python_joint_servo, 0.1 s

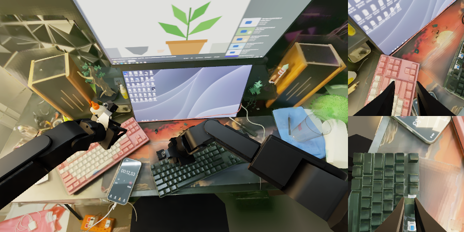R joints -24 14 57 -79 -8 61 38, 380 37 56, -15 48 -86, 93 37 5, 14. L joints 5 -50 -37 108 42 -3 -40, 462 212 163, 49 -42 -77, -65 -76 0, 31. Torso joints 0. Base. Camera 218 24 655, 51 0 -86, -1 -100 -1
right.servo_j([-0.424, 0.250, 1.001, -1.371, -0.131, 1.056, 0.657])
right.gripper.move(0.014)
left.servo_j([0.089, -0.866, -0.643, 1.880, 0.729, -0.046, -0.703])
left.gripper.move(0.031)
torso.move(0.000)
base.move(0.000, 0.000, 0.000)

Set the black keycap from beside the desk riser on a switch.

right.servo_j([-0.426, 0.246, 1.002, -1.371, -0.131, 1.056, 0.657])
right.gripper.move(0.011)
left.gripper.move(0.033)
